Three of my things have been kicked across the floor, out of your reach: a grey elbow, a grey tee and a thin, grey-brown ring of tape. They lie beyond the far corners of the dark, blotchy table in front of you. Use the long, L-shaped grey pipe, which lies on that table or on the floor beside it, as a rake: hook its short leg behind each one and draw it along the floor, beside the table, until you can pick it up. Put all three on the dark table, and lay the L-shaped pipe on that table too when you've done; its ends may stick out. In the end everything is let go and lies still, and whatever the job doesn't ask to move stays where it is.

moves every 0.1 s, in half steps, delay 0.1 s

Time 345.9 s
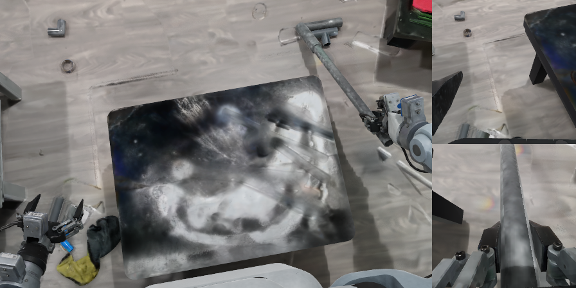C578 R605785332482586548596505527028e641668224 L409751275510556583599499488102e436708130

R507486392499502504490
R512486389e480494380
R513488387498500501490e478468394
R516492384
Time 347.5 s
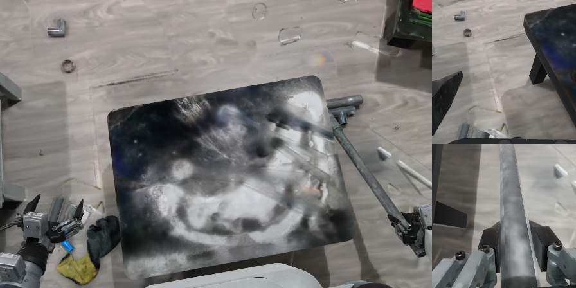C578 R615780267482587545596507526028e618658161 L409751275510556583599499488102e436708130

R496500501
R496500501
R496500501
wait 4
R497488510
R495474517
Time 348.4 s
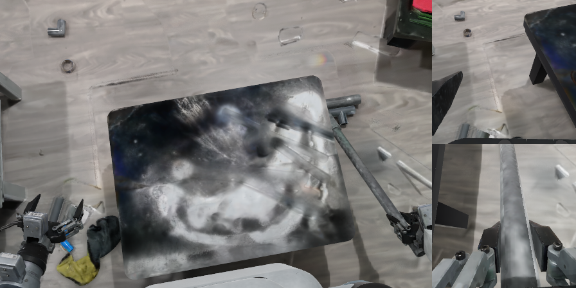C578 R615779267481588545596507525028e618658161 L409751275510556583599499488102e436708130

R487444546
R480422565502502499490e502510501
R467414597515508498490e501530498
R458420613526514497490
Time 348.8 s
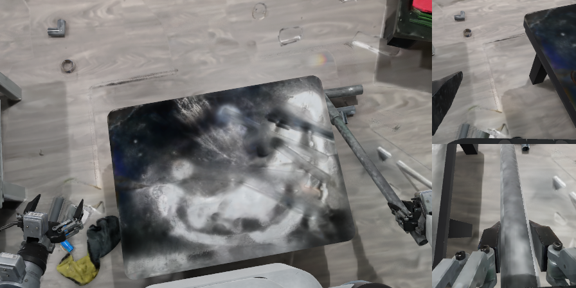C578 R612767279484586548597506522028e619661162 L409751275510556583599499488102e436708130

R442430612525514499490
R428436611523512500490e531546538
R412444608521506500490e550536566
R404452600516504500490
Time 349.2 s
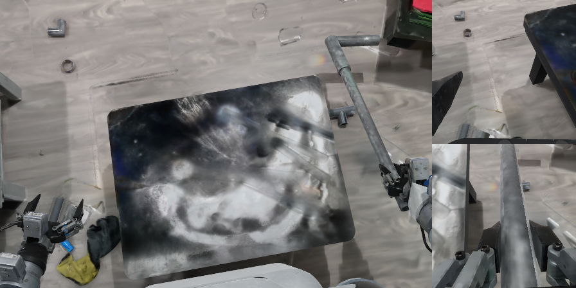C578 R600754301491578562599501512028e624671169 L409751275510556583599499488102e436708130

R396460591514502502490
R392462590512500501490e571520638
R383468586510498503490e576490675
R381476577506496500490
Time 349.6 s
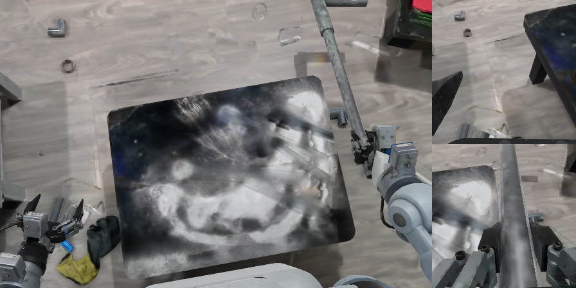C578 R580747319493572569600502509028e635674196 L409751275510556583599499488102e436708130

R379484570
R379486568502494501490
R381492562501492498490
R383496561499494498490
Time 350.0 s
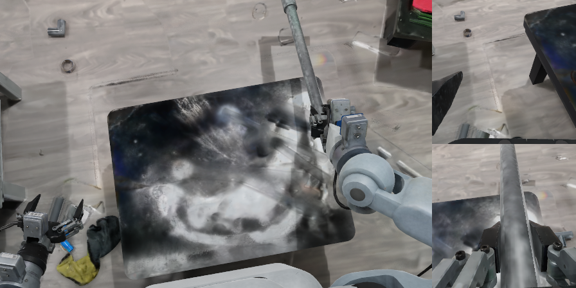C578 R555744332490572569599503511028e637661241 L409751275510556583599499488102e436708130

R379502555497492497490
R377506555496492499490
R372510549496492501490
R369514544494494500490
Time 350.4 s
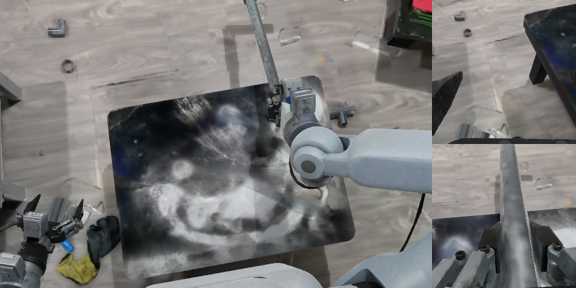C578 R530746341487575565599503516028e618647278 L409751275510556583599499488102e436708130

R369520536492494500490
R368522534491492502490
R369530524487492501490
R369536515485494500490
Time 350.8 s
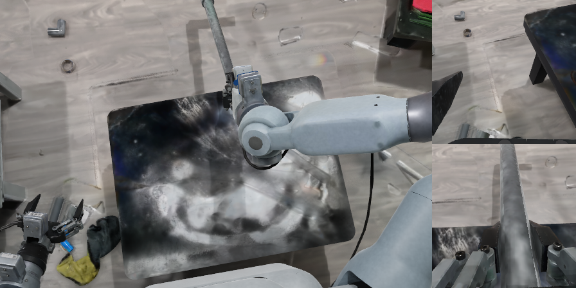C578 R504751346484580558598505521028e595648296 L409751275510556583599499488102e436708130

R372542504484494500490
R377548495482494499490
R396552486482496499490
R412550480482498499490
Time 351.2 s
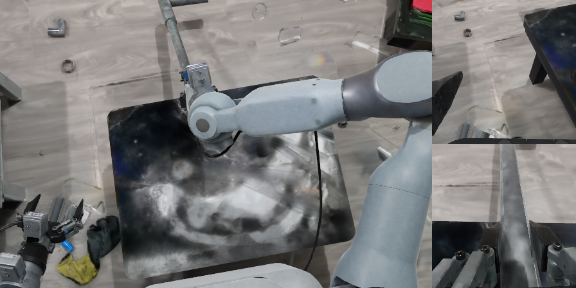C578 R480761343482587546597507525028e575655305 L409751275510556583599499488102e436708130

R438544476484500498490
R450538478488500499490e462556508
R471526486492502498490e482552503
R480520488494502500490
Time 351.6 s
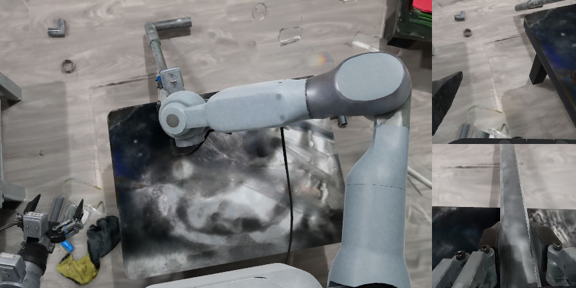C578 R470769338484591538597507525028e566662308 L409751275510556583599499488102e436708130

R489506495498500501528
R496502499499500502528
R498500501500500500525
R500502500498500499509
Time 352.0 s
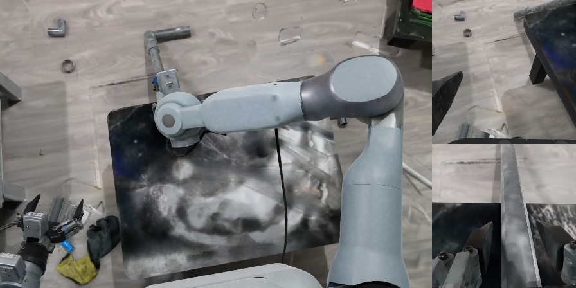C578 R469769338483591537597508525053e565665308 L409751275510556583599499488102e436708130

Re502512501
Re502512499
hold
hold
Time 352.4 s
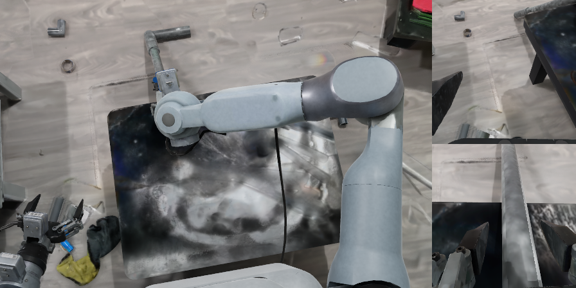C578 R469770338483592536597508525055e565666308 L409751275510556583599499488102e435708130

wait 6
R500486508 L509502513498498499500
R498474514 L518506524
R524458525 L544504558494496500494e449534535
R551454533502502501500 L560508583488494499494e408546562
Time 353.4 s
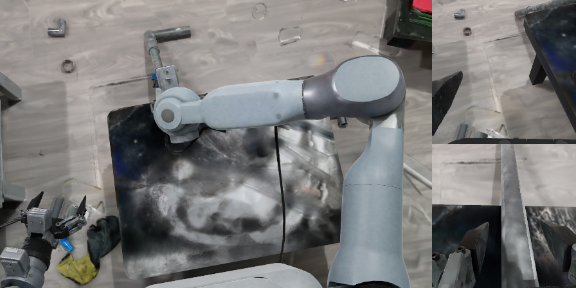C578 R470766340483592536597508525055e569664307 L411753279506559580600499493100e428711135

R590464534e593486480 L587496605488496497490
R611476525e610492471 L589494612486494498493
R627486521500504500500 L593504613479492500490e253480730
R626488518 L599506621472488503493e306510793
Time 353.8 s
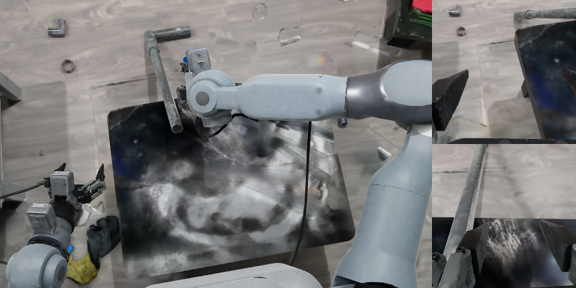C578 R492760347484592537597508523055e587661301 L425751299505563578600494498090e402714156

R625490520 L598506625467486505490e372532832
R627492521 L594502630464486509493e441542847
R628494519500502500500 L597500637463484513489e510550850
R628496519500504500500 L605496646463484515492e549524854
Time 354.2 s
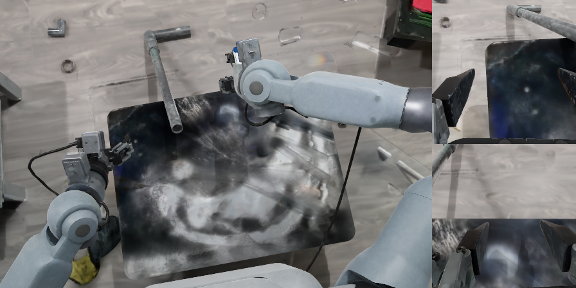C578 R518759352484592537597507522055e608659290 L439753317500574567599491509078e387719199

R628500517 L619500645463484515488e528414869
R626502517502502499500 L621506638462484516492e522308861
R629508515 L595526607464484523495e541304798
R627512513500504500500 L568540585468480526500e570326740
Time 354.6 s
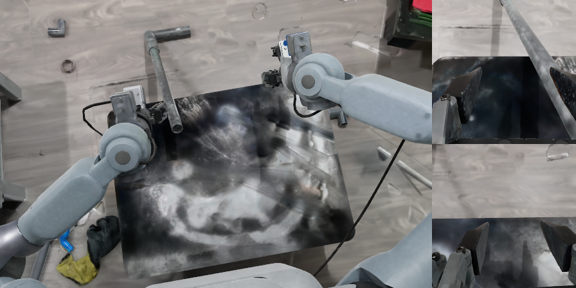C578 R544760355485591538597507522055e622658276 L463757335497587549598494517067e393711244

R632518512e545490434 L528532562478484525500e566378651
R630524511e538490440 L500518537493492517500
R631534507501504498500 L493514509496496505500
R629542505502506499500 L502506501e501464517
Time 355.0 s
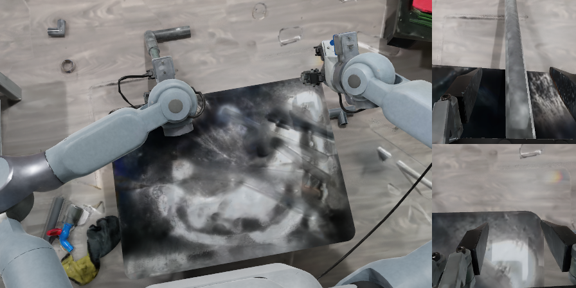C578 R569764357486591539598506520055e631658263 L468762343484590540597507524067e401693269

R618560495 Le495450517
R614574486498506499500 L492496506
R599592480499506498500 L495498503
R589602477e498506506 Le499462512
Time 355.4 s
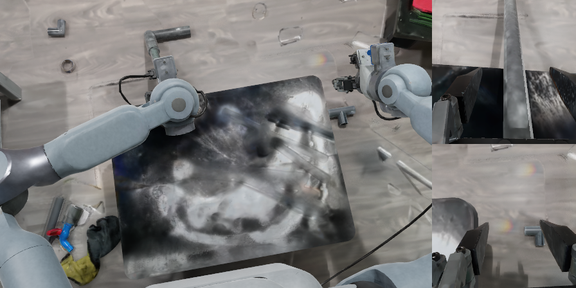C578 R591777357488590541598506517055e634661257 L468762343484590540597507524067e401687271

R567616467499502498500e489508524 Le498446516
R558624464499504496500 L493496504
R537630463
R528634460497502497500 Le503452513
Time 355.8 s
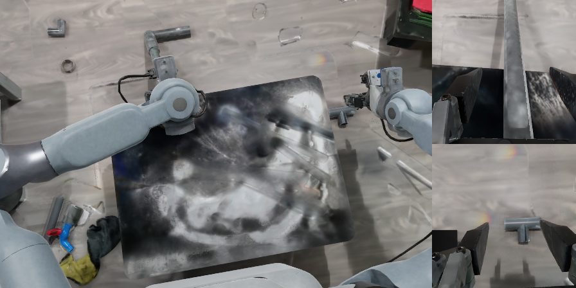C578 R601800352489590542599505515055e631665263 L468762343484590540597507524067e401682272

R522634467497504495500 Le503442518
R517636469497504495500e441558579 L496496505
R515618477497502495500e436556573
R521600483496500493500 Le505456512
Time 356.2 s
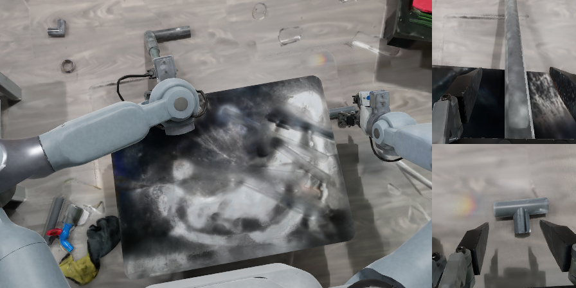C578 R603825347492591542599503513055e623675275 L468762343483590540597507524067e401677274

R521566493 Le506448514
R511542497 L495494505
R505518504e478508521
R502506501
